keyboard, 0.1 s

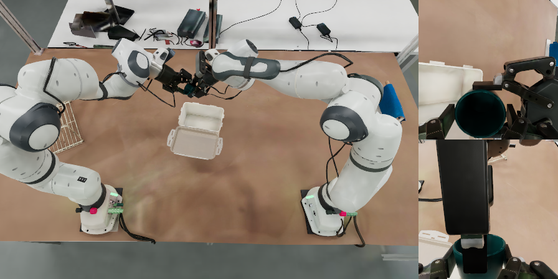R -80 901 694, -70 71 -1, -1 0 100, 63. L -85 891 694, 71 70 1, 70 -71 1, 71. Camera 1182, 1 90 44, 100 -1 0

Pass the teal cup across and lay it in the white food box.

R> x40 L> a1 z9
